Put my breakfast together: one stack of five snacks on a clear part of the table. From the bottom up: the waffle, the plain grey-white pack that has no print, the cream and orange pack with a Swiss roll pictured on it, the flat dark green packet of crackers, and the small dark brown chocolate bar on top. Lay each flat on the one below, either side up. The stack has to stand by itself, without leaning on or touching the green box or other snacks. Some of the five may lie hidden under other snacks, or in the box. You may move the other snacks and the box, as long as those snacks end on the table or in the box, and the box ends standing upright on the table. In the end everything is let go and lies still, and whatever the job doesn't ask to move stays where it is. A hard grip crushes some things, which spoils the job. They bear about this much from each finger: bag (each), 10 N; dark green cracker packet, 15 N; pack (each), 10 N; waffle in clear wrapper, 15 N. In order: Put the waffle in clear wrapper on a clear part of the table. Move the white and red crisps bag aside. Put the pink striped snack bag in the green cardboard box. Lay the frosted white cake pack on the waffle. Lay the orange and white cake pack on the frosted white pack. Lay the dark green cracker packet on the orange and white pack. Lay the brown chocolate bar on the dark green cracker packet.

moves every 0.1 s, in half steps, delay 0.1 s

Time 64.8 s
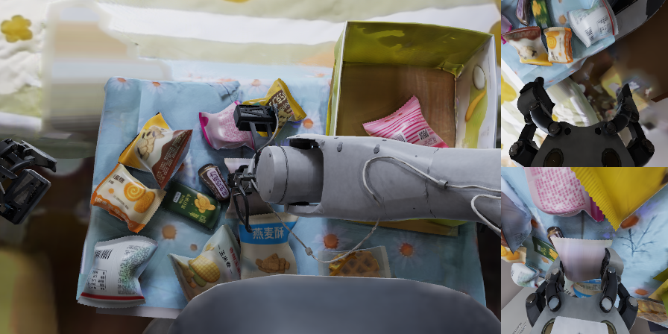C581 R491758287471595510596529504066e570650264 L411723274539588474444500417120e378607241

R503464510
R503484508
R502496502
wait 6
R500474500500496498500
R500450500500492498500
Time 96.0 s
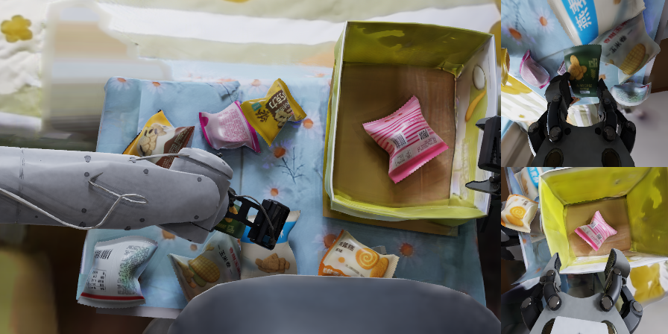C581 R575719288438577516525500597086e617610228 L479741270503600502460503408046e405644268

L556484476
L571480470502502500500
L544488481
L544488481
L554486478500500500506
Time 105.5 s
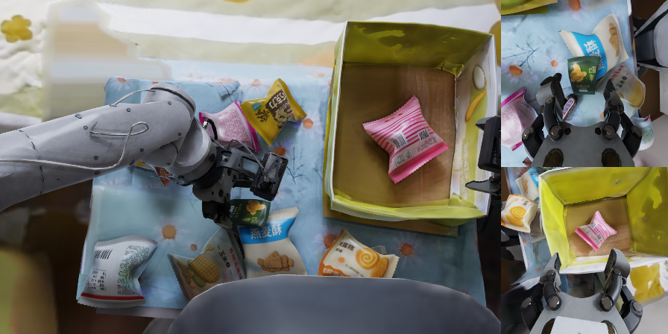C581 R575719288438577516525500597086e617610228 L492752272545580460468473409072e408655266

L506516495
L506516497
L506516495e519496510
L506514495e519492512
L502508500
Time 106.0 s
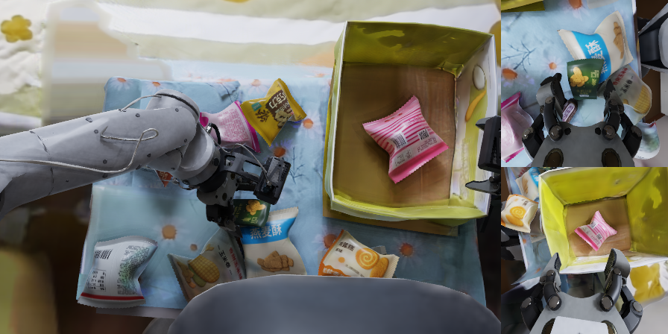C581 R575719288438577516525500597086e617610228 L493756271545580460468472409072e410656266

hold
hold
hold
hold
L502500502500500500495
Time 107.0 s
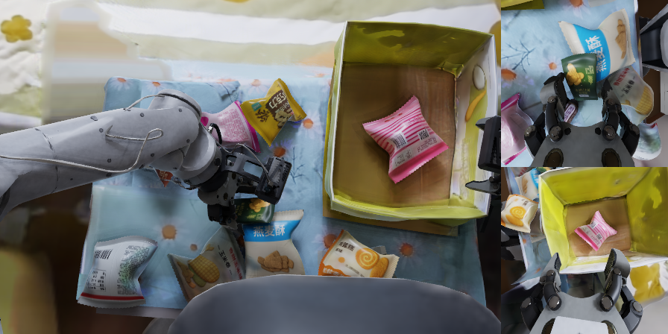C581 R575719288438577516525500597086e617610228 L493756271545580460468472409061e412655267

L500500498500500500491
L498500498500500500491
L498500500500500500491
L498500500500500500491
L500500500500500500491
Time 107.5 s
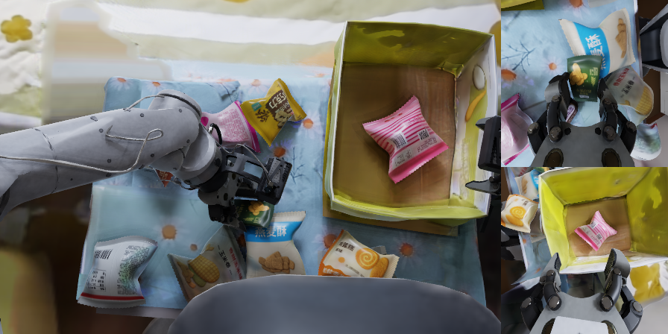C581 R575719288438577516525500597086e617610228 L493756271545580460468472409047e412655267

L500500500500500500491
L500500500500500500491
L500500500500500500495
L500500500500500500495
L498492502500500500495
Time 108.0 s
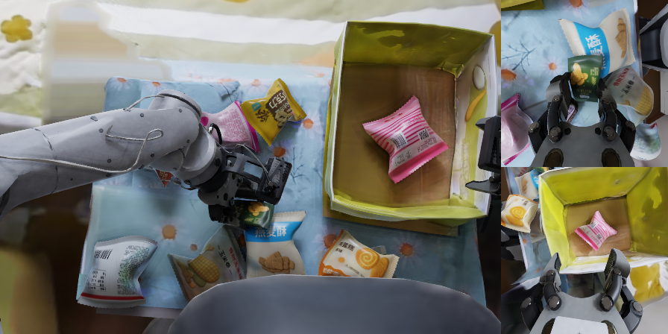C581 R575719288438577516525500597086e617610228 L493756271545580460468472409044e412655267

L498482502500500500506
L496466504
L497456506
L497442510e485454510
L497434510e485446510
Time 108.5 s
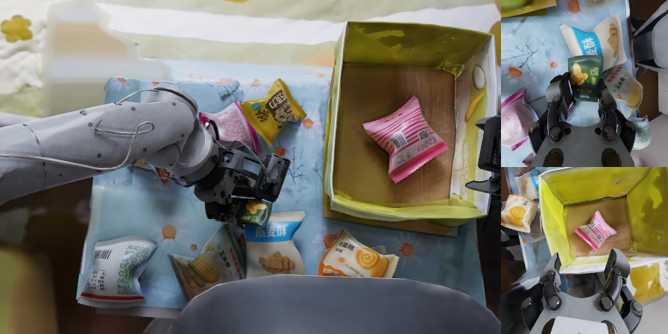C581 R575719288438577516525500597086e617610228 L492749271545580459468472409044e409651268

L495458509
L496486504
hold
hold
hold
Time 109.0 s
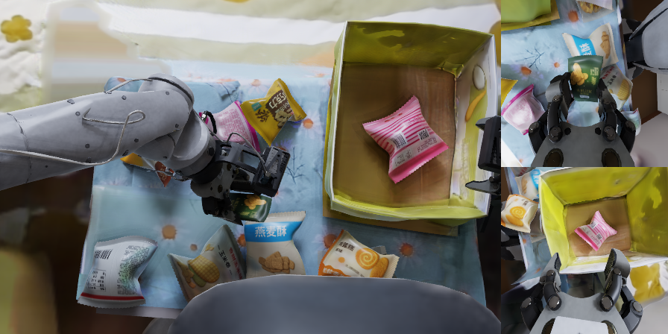C581 R575719288438577516525500597086e617610228 L492742272545580460468472409044e407644269

L508480497504502502500
L515460492506504501500
L538458480514508503506
L553470472525510505500
L551478466519512504506
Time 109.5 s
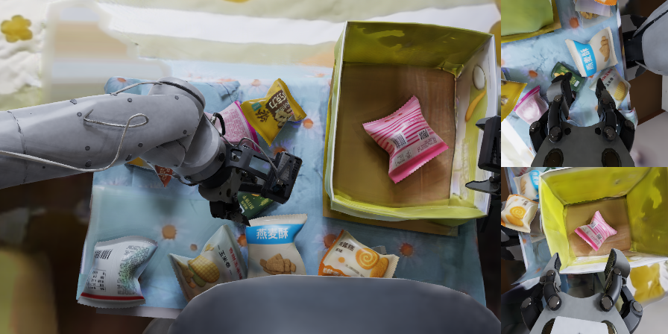C581 R575719288438577516525500597086e617610228 L496737271542584466467479408039e407641270

L500500500500500500506
L500500500500500500500
L502500500504500502506
L513494487
L502498500500500500506
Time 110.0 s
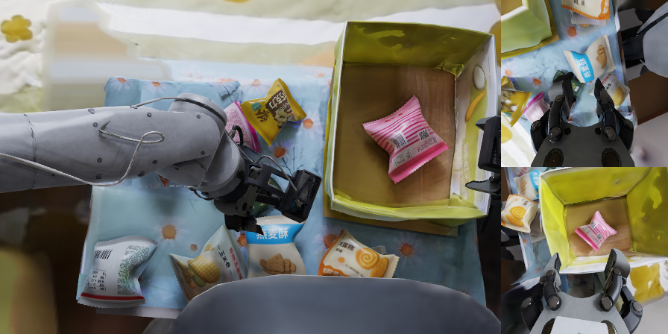C581 R575719288438577516525500597086e617610228 L500735267540586468464483408034e410639271

L502500502500500500506
hold
L502500502500500500506
hold
L502498500500500500506
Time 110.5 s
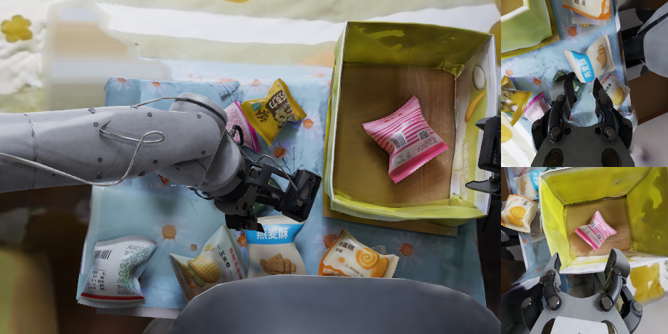C581 R575719288438577516525500597086e617610228 L500735268539586469464483408029e410639271

L502500500500500500506
L500500500
L500500500500500500506
hold
L500500500500500500506
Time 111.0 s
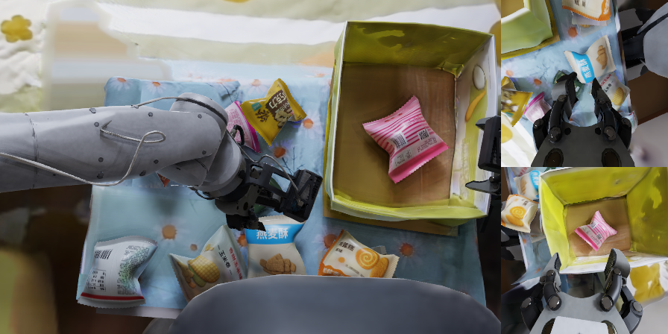C581 R575719288438577516525500597086e617610228 L500735268539586469464483408024e410639271

L500500500500500500506
hold
L500500500500500500506
hold
L500500500500500500506
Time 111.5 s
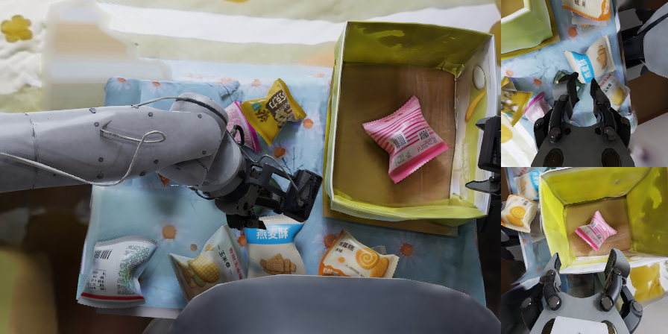C581 R575719288438577516525500597086e617610228 L500735268539586469464483408019e410639271

L500500500500500500506
hold
L500500500500500500506
hold
L500500500500500500506
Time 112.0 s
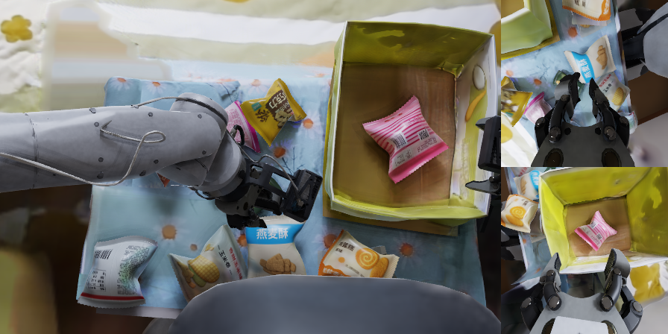C581 R575719288438577516525500597086e617610228 L500735268539586469464483408014e410639271

L500500500500500500506
hold
L500500500500500500506
hold
L500500500500500500506
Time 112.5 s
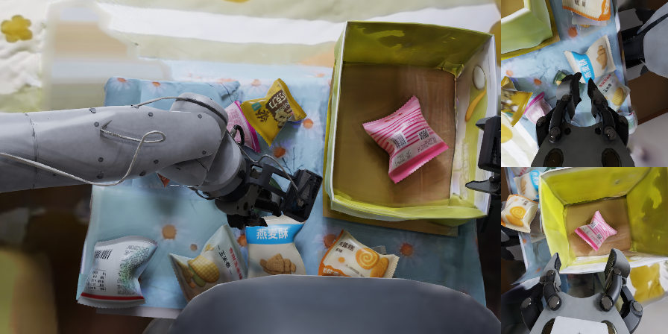C581 R575719288438577516525500597086e617610228 L500735268539586469464483408009e410639271

L500500500500500500506
hold
L500500500500500500506
hold
L500500500500500500506
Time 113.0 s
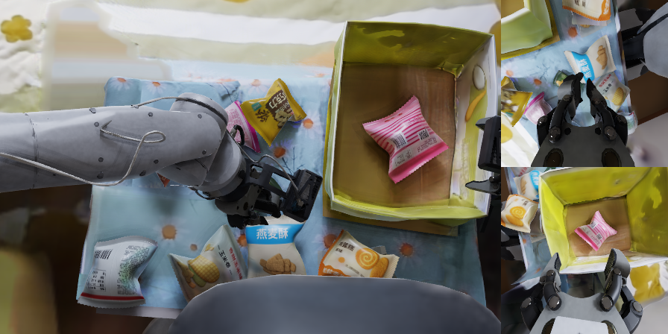C581 R575719288438577516525500597086e617610228 L500735268539586469464483408004e410639271

L500500500500500500506
hold
L500500500500500500506
hold
L500500500500500500506
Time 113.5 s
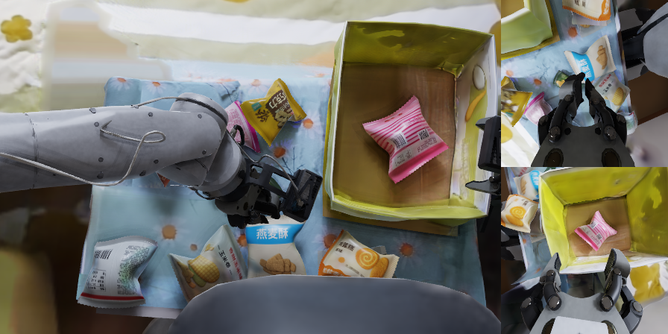C581 R575719288438577516525500597086e616610228 L500735268539586469464483408000e409639271

hold
R478500498502494496493 L478494502502500500540
R455500497501490492493 L458488504504500498540
R431498497503486490500 L441484508504500498540
R425498498505484489500 L434482507504500498540
R429500493503484492500 L438482507504500498540
R429502491501484490500 L438482507504500498540
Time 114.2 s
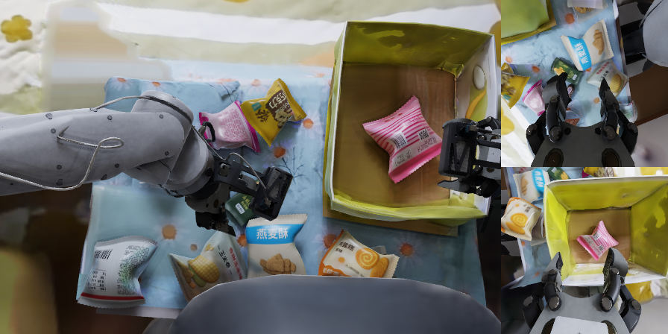C581 R562719288443581513516496599079e612606233 L488732269541587471463487408062e399635266

R427504492503482488500e475494529 L436480507504500498540
R429502491503482490500e477498527 L438482507504500498537
R427502492501484492500 L438482507504500498523
R425502494501484492500 L436482507506500497510
R429502493501482492500 L441482508
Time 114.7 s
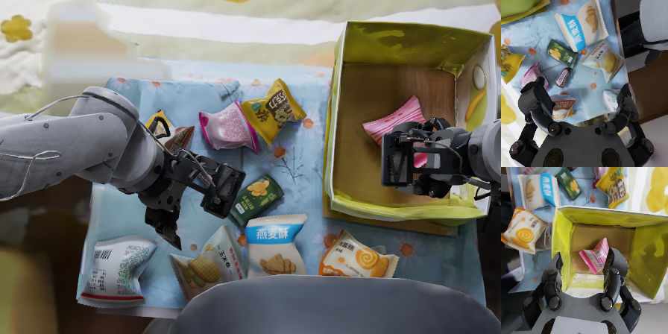C581 R545720287449586507502493600079e605604240 L473728271542587474462491408119e387631256

R431504491501482490500 L440482506504498498500
R427504492503482490500 L437480509506498497500
R429502491501482492500e463506532 L438482507
R429504491501482492500e461510532 L440482506504500498500
R425504494501482492500 L437480509506500497500
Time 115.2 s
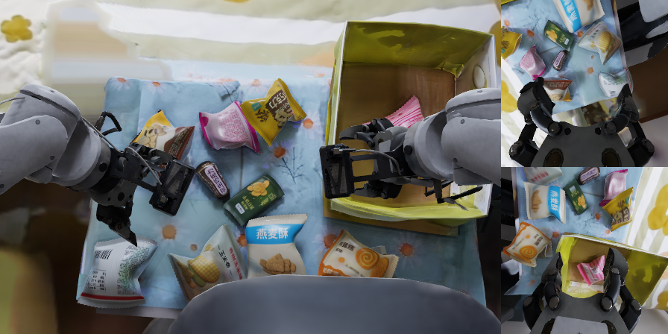C581 R528720285456590502487492599079e593603249 L457723273544587477462495408120e376629244

R429502493501482492500 L441482510506498497500
R431504493501482492500 L441480510504500496500e477484456
R429508493499480490500 L437480509504500498500e482474462
R431510491499482490500e447518530 L437482511506498499500
R435524495499480490500e445532530 L464490506
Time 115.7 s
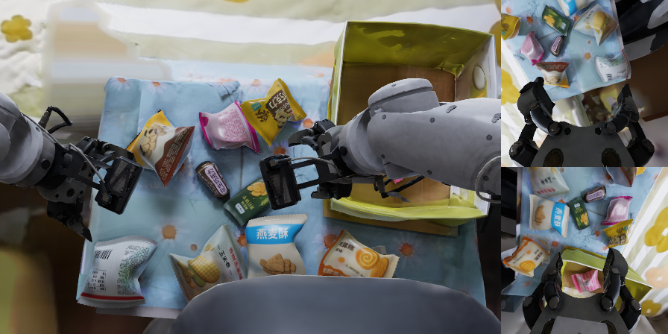C581 R512721284463593496472493596079e579605257 L442718275546587480461500408120e371626234

R435536493497476492500 L488496503
R445538494499478492500
R461550494499478492500 Le505484508
R475562495499478490500 Le505480510
R479564494497480492500
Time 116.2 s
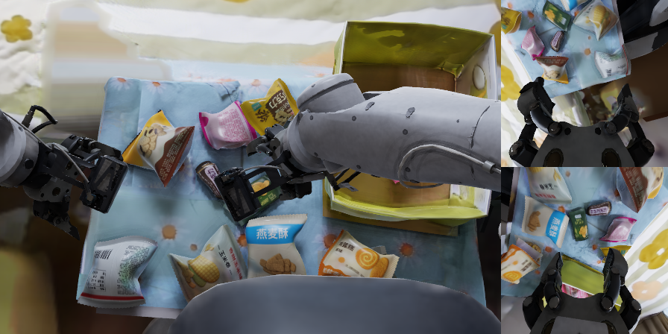C581 R500730284472595490454496589079e566613263 L439718275546587482462501407120e370623232

R487540493498488496500e481542512
R494534497498494498500e495536509
R496534496498496498500
R498534496498496498500 Le509474513
R499528494 Le512472517
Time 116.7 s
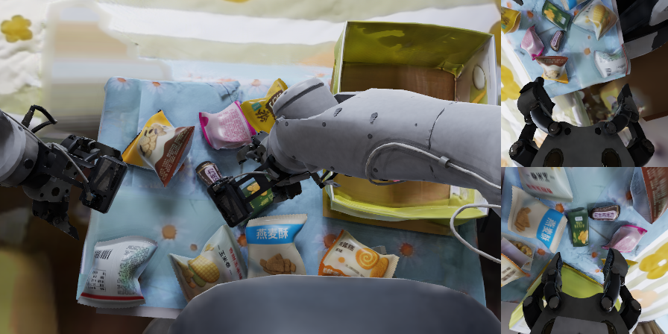C581 R497741283476596486446499584079e560622266 L439718275546587482462501407120e370622233

R500522498500496498500 L496500500
R500520498
R498518498
R500516496498498498500 Le512470515
R500516498 Le516466518
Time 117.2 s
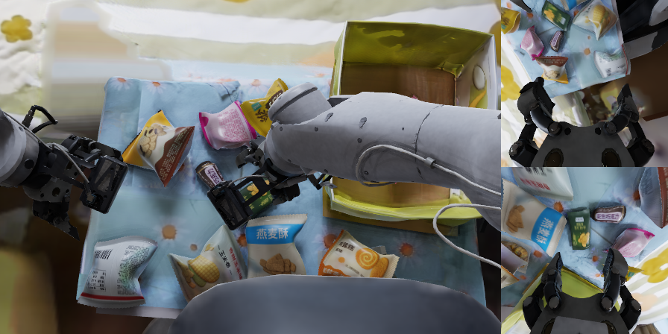C581 R497745283478596485444500583079e558626266 L439718275547587482462501407120e372619234

R500514498500496500500 L494500501
R500510498
R500504498
hold
hold
